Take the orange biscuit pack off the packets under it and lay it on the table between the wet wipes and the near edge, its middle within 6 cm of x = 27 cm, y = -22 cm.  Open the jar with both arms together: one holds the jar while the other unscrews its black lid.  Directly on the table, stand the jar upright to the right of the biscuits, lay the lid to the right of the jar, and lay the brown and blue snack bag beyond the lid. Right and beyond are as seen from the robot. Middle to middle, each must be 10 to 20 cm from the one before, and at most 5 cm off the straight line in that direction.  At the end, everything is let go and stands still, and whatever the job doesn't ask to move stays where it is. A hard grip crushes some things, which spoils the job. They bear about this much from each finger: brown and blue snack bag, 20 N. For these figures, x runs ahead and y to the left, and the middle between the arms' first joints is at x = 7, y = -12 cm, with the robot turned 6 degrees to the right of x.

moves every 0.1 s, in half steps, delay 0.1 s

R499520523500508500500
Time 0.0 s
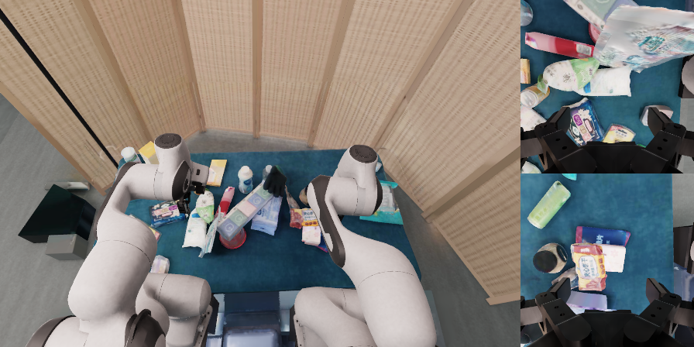C557 R569724358501600502492502400085e559641238 L440729364499600496494496400085e434640249

R496540544500516500500
R491576583499528501500
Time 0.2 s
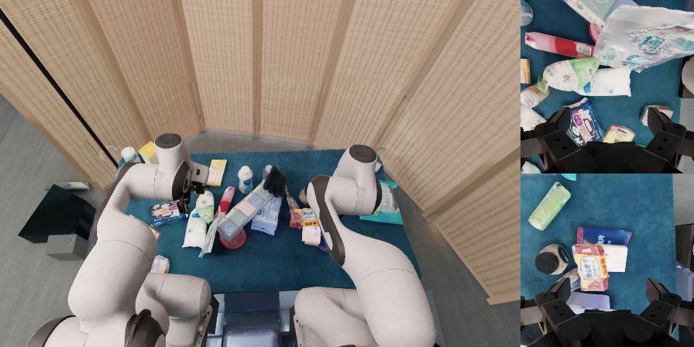C557 R569728361501600502486502401085e559639244 L440729364499600496494496400085e434640249

R490590606499538501500
R491596616497538500500
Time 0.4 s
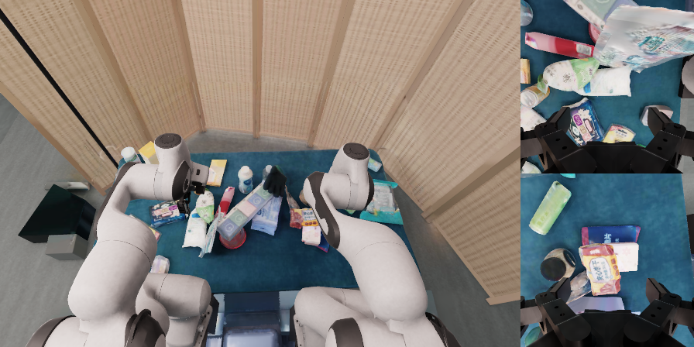C557 R568738372500600502472502404085e559635258 L440729364499600496494496400085e434640249

R492592610497538500500
R492586602499536501500
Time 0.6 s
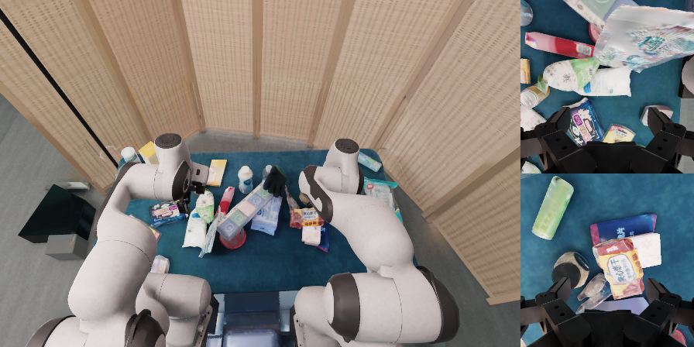C557 R567748383501600500458501409085e560633275 L440729364499600496494496400085e434640249

R492588596499532501500
R493590582500524500500
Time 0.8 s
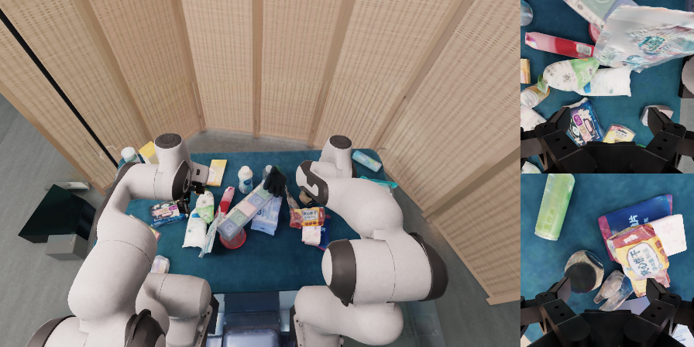C557 R566757393500600500447500415085e561635290 L440729364499600496494496400085e434640249

R495588575500518500500
R497566551500514500500
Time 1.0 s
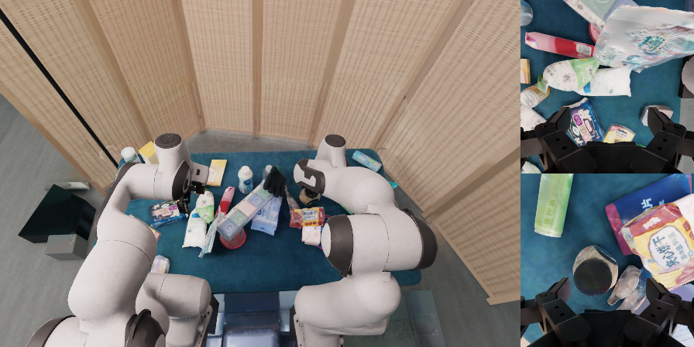C557 R565767400500600500441500419085e563638302 L440729364499600496494496400085e434640249

R498548537499508499500
R499518517
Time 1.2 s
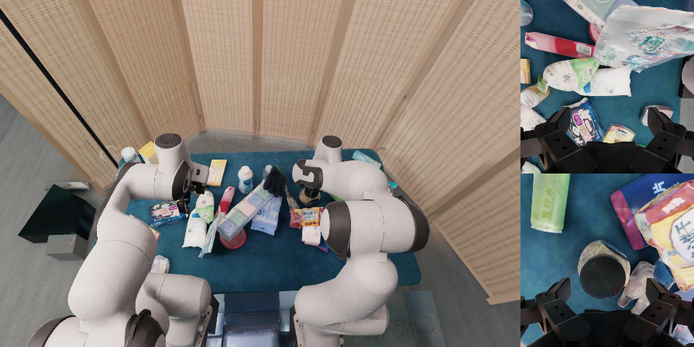C557 R565772404499600500439499421085e564640308 L440729364499600496494496400085e434640249

R500504506
hold
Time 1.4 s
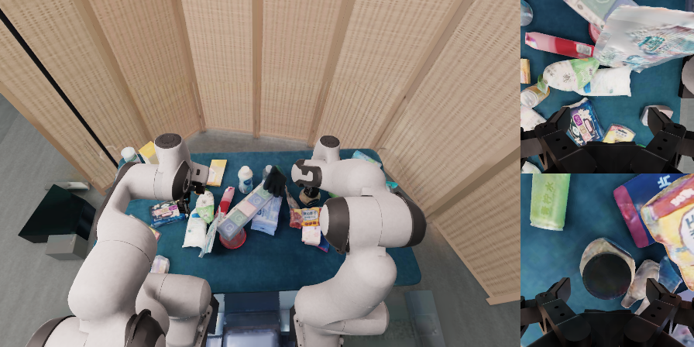C557 R565773405500600500438500421085e564641310 L440729364499600496494496400085e434640249

hold
hold
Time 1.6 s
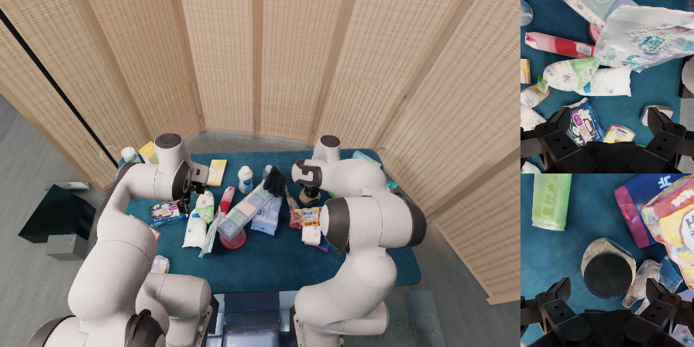C557 R565773405500600500438500421085e564641310 L440729364499600496494496400085e434640249

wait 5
R500510500
R500520500
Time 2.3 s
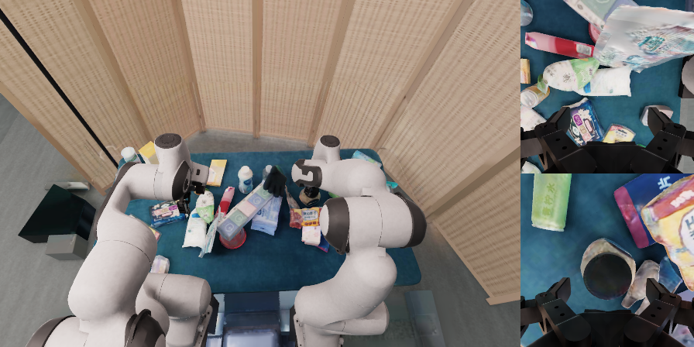C557 R565773405500600499439500421085e564641310 L440729364499600496494496400085e434640249

R500532503
R501536504
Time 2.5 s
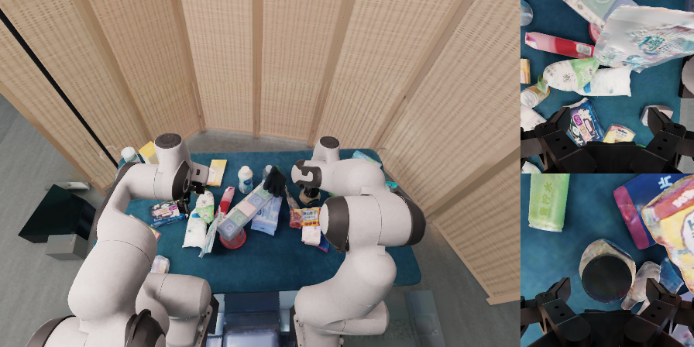C557 R565776405500600499439500421085e564642312 L440729364499600496494496400085e434640249

R500526503
R500518503
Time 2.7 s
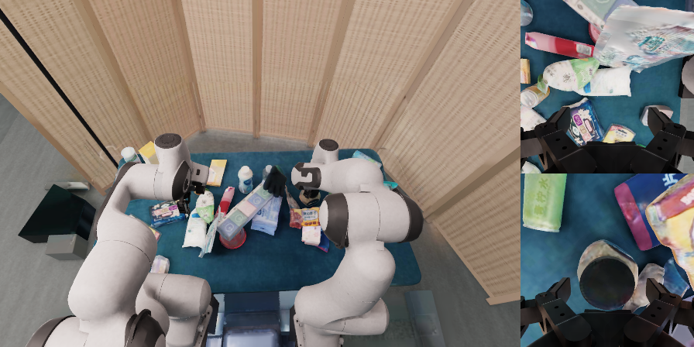C557 R565780405500600499439500421085e564643314 L440729364499600496494496400085e434640249

R500506503501502501460
R500506503501502501460
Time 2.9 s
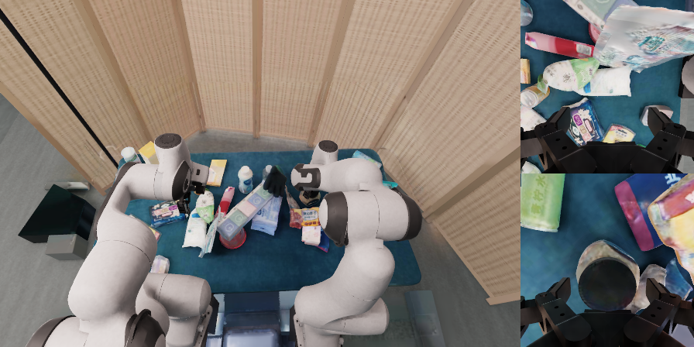C557 R565781405500600500438500421081e564643315 L440729364499600496494496400085e434640249

R501504501500500500460
R499502501500500500468
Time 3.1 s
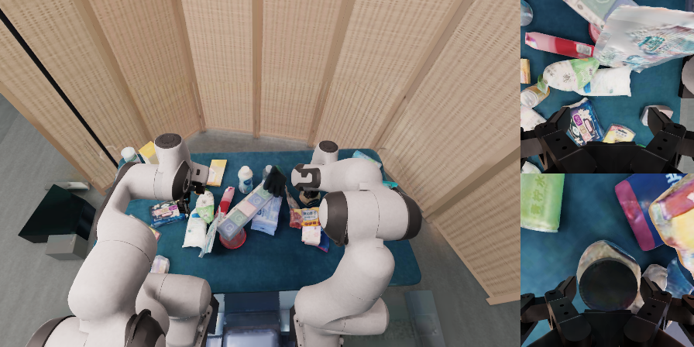C557 R565781405500600500438500421063e564644315 L440729364499600496494496400085e434640249

R499500501500500500477
R499500501500500500480
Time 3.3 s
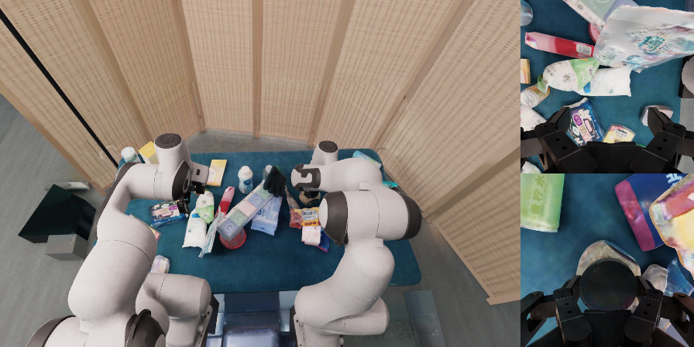C557 R565781405500600500438500421060e564644315 L440729364499600496494496400085e434640249

R499500501500500500480
R500478500500500500480 L521486503493488501500
R501456499 L544474506486476502500
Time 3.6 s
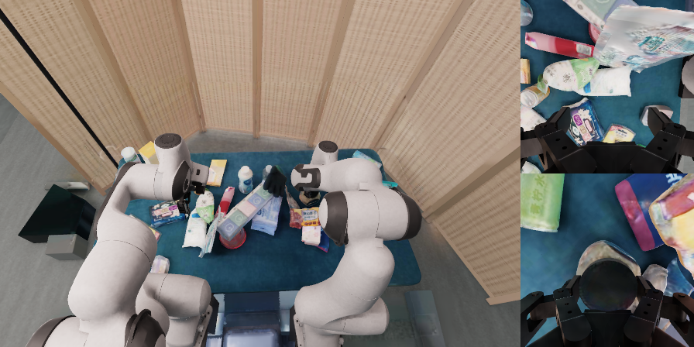C557 R565781405500600499438500421060e564643314 L441729364499600495498495400085e435640251

R504414499 L581454513471460504500
R504392496 L600444515466446504500
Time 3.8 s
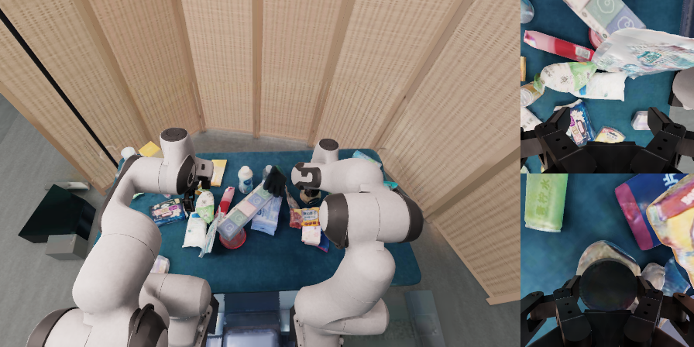C557 R566773405501600500438500421060e564641310 L448725365499599486512486402085e436637257

R506388492 L613450509460440504500
R508398488 L615460502460438504500
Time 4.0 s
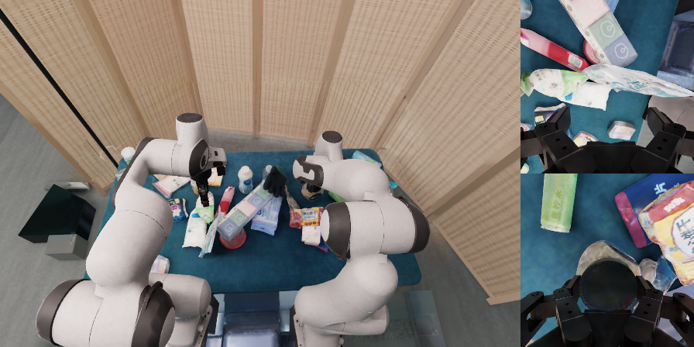C557 R566761404501600500438500421060e563638303 L460719366502596473534474410085e438635267

R510414472501502501490 L621482488456432505500
R511422461501504501490 L628492484454428506500
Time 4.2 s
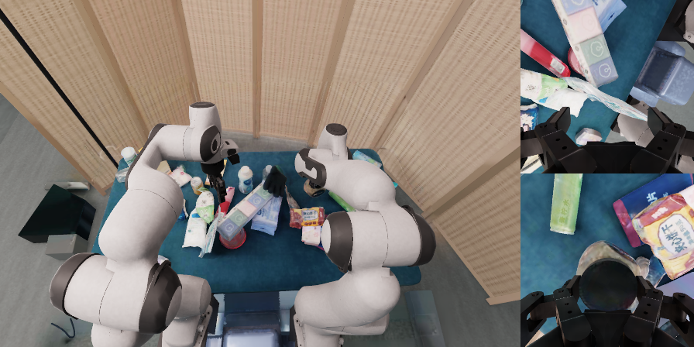C557 R567752403500600500438500422060e562636296 L473717364509591459556461427085e440633277

R515442424500510500490 L631500478454428506500
R519458402499514501490 L631502478456428505500
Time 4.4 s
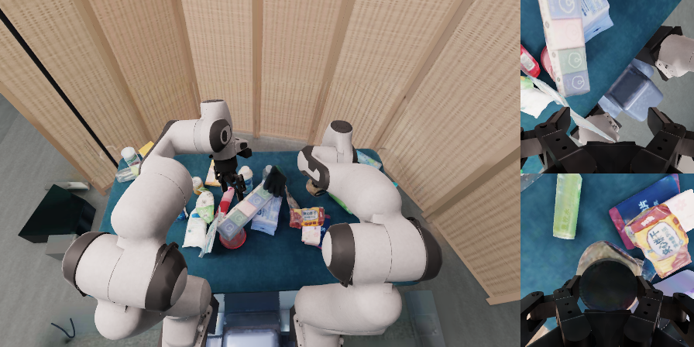C557 R569745396500600500435500424060e561634287 L487717362520583448574452452085e442633285

R523478377500518500490 L632506476456426505500
R524486368501520501490 L632510473456426505500
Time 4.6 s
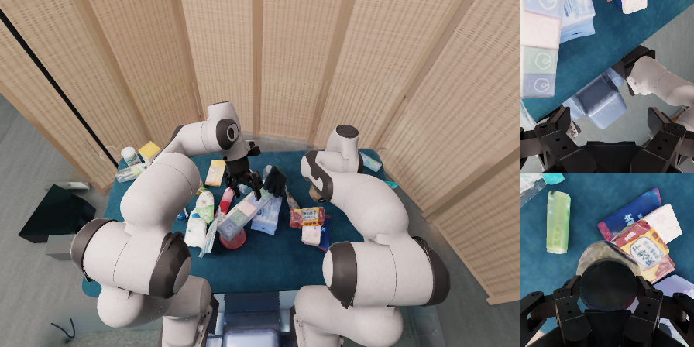C557 R571743384500600499430499428060e560633275 L500717360534574442584449483085e443633289

R521492365503520500490 L629520473456428505500
R521492368503520500490 L628526471456428505500
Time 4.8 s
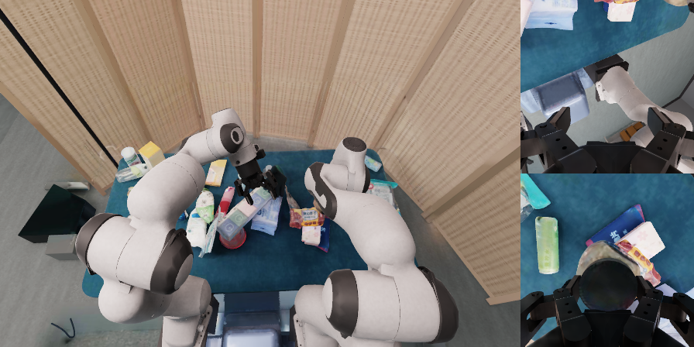C557 R574742370500600499425499434060e558635261 L514719357548566442586450514085e443633290

R524490371501520499490 L622538471456426505500
R524490368500520500490 L619548468459428505500
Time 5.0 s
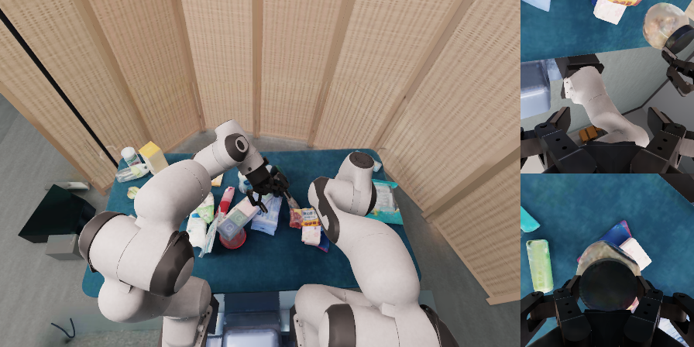C557 R576742356500600499420500440060e554639246 L527722354562557446578458545085e444633289

R521490395500514500490 L612558463460428506500
R515494421503510500490 L611562462460428506500
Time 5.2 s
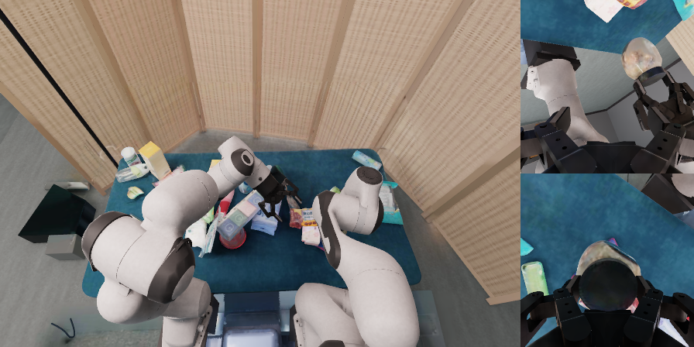C557 R578741344500600499417499445060e551645233 L539728351574551456564469570085e445633287

R509496468 L607568460460428506500
R505498490 L605572462459430505500
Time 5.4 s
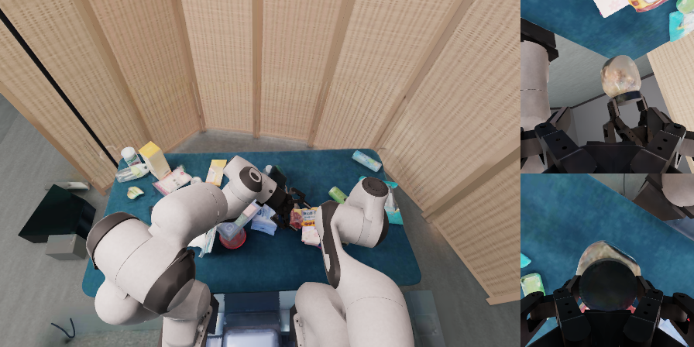C557 R579741339500600501415500447060e548649227 L549735346582547469543483588085e447634286

R501498504 L585558472469444504500
R501498504 L566544484477458502500
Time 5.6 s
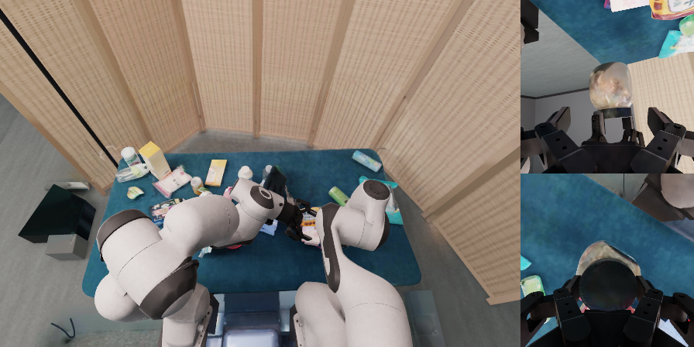C557 R579741340500600500415500447060e548650226 L559743342587546481523496597085e450634288

L531514499490480501500
L510504499
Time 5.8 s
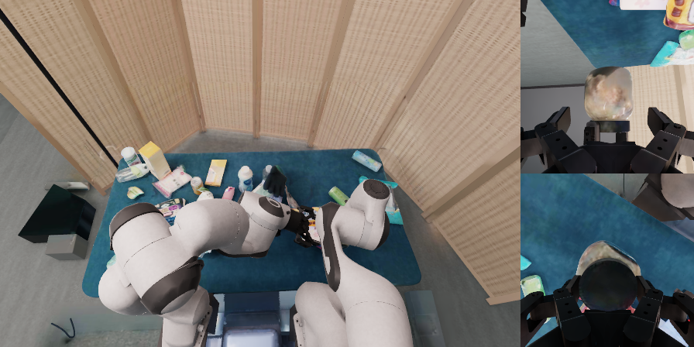C557 R579741340500600500415500447060e548650227 L563745342588545487514500599085e451634289

L498498504
hold
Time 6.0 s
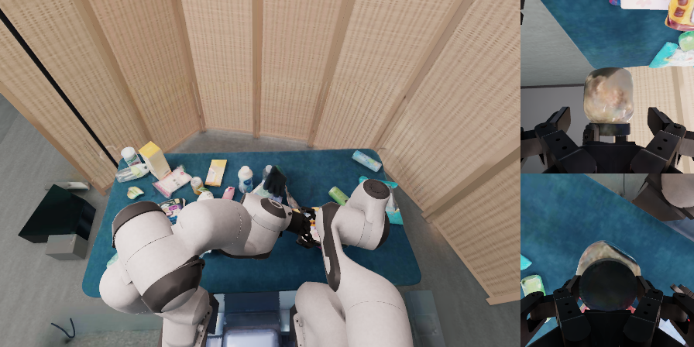C557 R579741340500600501415500447060e548650227 L563744342588546487514500599085e451634290

hold
hold
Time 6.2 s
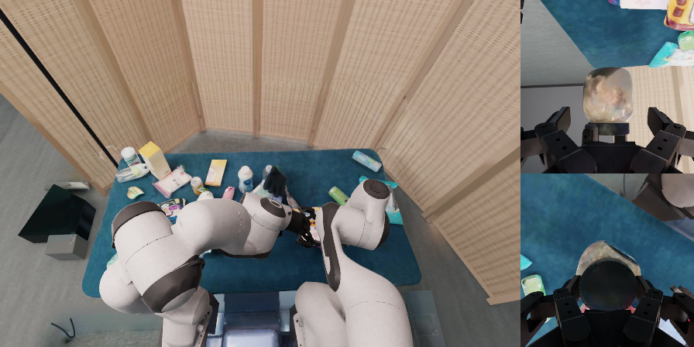C557 R579741340500600500415500447060e548650227 L563744342588546487514500599085e451634290

hold
L514508498
L531516496
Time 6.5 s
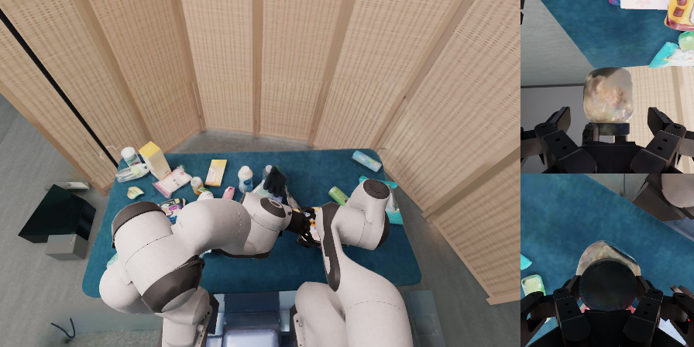C557 R579741340500600501415500447060e548650227 L563745342588546487515500599085e452635291

L553526493
L564532493
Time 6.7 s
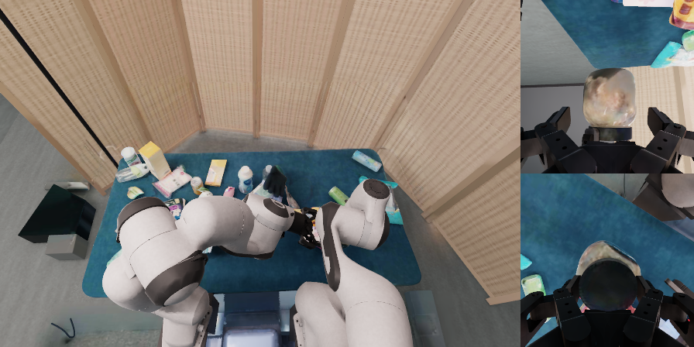C557 R579741340500600501415500447060e548650227 L568747341588545486515501599085e454636296

L555528496
L543522499
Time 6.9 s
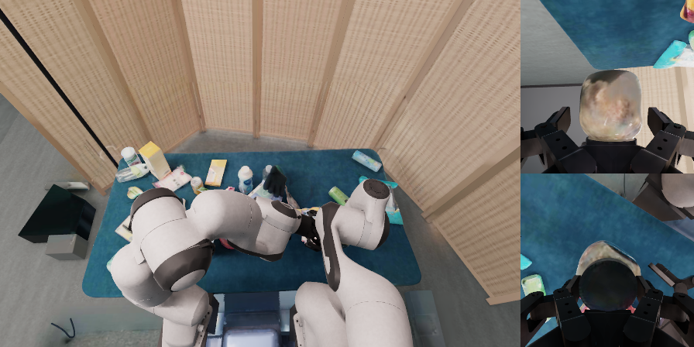C557 R579741340500600501415500447060e548650227 L574750340588546486515501599085e457638302

L524512500
L517508498
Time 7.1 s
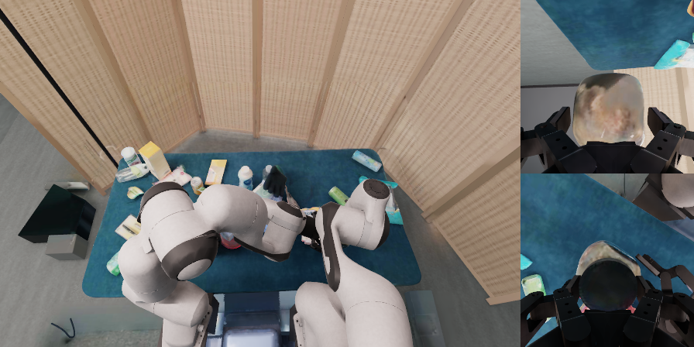C557 R579741340500600501415500447060e548650227 L577752340588545487515500599085e459639305

L511504498500498500465
L507502499501498499465
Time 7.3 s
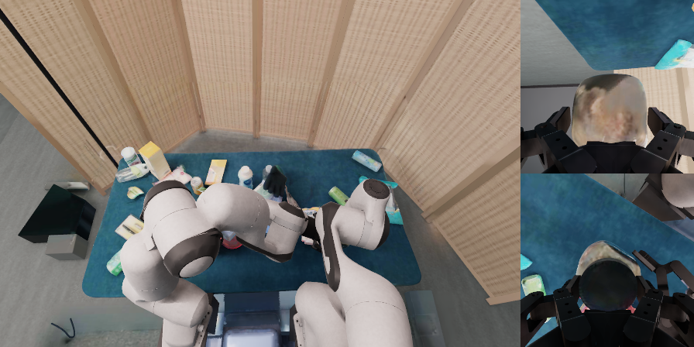C557 R579741340500600501415500447060e548650227 L578752340588545487514501599082e460639306

L503502500501500499468
L501502499500500500474
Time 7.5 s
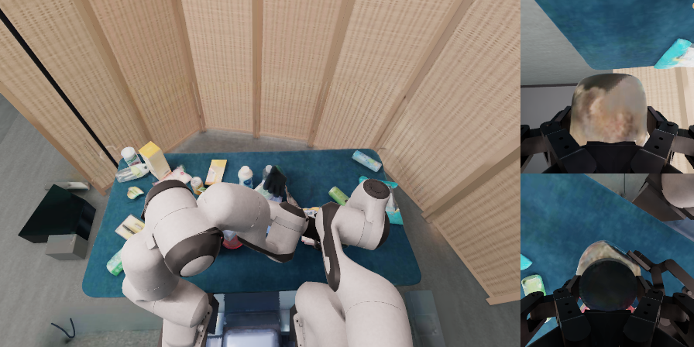C557 R579741340500600500415500447060e548650227 L578752340588545487514500599075e460640306

L500502500500500500475
L500502500500500500475
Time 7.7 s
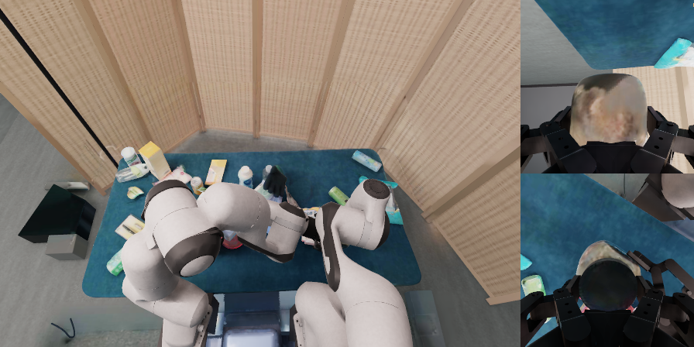C557 R579741340500600500415500447060e548650227 L578752340588545487514500599075e460640306

R500500500500484500490
R500500500500468500490
R499498501500446500490
